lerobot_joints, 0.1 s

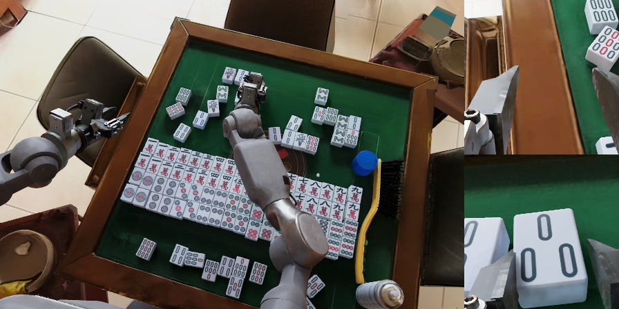R joints -3 84 -31 44 65 -17 31, 845 -25 -7, 86 6 -50, 7 -100 0, 42. L joints -21 -8 66 -121 -96 18 -29, 549 300 131, 81 -14 -57, -17 -99 0, 44. Camera 148 -132 992, 38 10 -92, 26 -96 0
{"right_j1.pos": -2.8, "right_j2.pos": 84.3, "right_j3.pos": -31.1, "right_j4.pos": 43.6, "right_j5.pos": 65.2, "right_j6.pos": -17.4, "right_j7.pos": 31.3, "right_grip.pos": 47, "left_j1.pos": -21.3, "left_j2.pos": -7.7, "left_j3.pos": 65.7, "left_j4.pos": -121.1, "left_j5.pos": -95.9, "left_j6.pos": 18.2, "left_j7.pos": -29.4, "left_grip.pos": 50}

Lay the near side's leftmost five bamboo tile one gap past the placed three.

{"right_j1.pos": -2.6, "right_j2.pos": 84.0, "right_j3.pos": -31.1, "right_j4.pos": 44.2, "right_j5.pos": 65.3, "right_j6.pos": -17.6, "right_j7.pos": 31.5, "right_grip.pos": 47, "left_j1.pos": -21.3, "left_j2.pos": -7.7, "left_j3.pos": 65.7, "left_j4.pos": -121.1, "left_j5.pos": -95.9, "left_j6.pos": 18.2, "left_j7.pos": -29.4, "left_grip.pos": 50}
